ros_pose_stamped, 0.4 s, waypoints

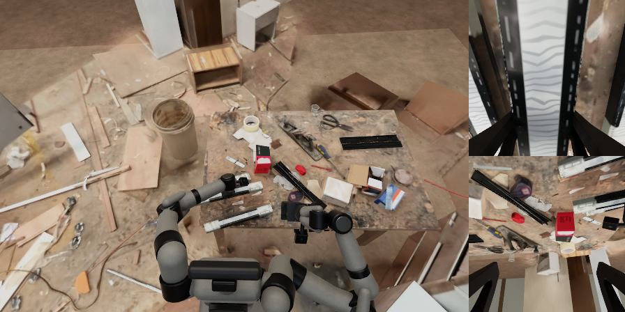R 274 -251 378, 54 2 -84, 1 100 3, 89. L 470 36 89, 0 1 -100, -97 -26 0, 45. Camera -117 -41 1350, 55 3 -84, 2 -100 -2
right_pose: {position: {x: 0.2744, y: -0.2506, z: 0.3782}, orientation: {x: 0.012, y: 0.960, z: 0.015, w: 0.279}}
right_gripper: {position: 0.0889}
left_pose: {position: {x: 0.4704, y: 0.0361, z: 0.0889}, orientation: {x: -0.793, y: 0.610, z: 0.003, w: 0.001}}
left_gripper: {position: 0.0454}

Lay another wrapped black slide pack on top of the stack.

left_pose: {position: {x: 0.4993, y: 0.0610, z: 0.0951}, orientation: {x: -0.804, y: 0.595, z: 0.000, w: -0.004}}
left_gripper: {position: 0.0303}
